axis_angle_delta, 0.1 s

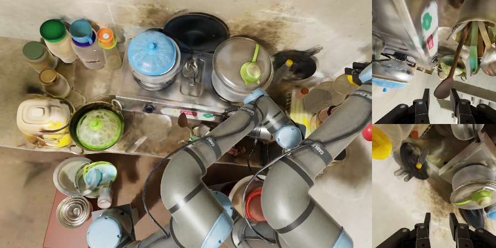R 343 -684 500, 63 21 -75, -37 93 -5, 33. L 317 -270 240, 41 83 -38, -90 32 -28, 36. Camera 76 9 1203, 25 -16 -96, -21 -97 11

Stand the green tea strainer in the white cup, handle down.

right position: 0.0 0.0 0.0; gripper: 3.2
left position: 3.5 -3.0 4.2; rotation: -0.86 -0.40 0.31 21.1; gripper: 3.5
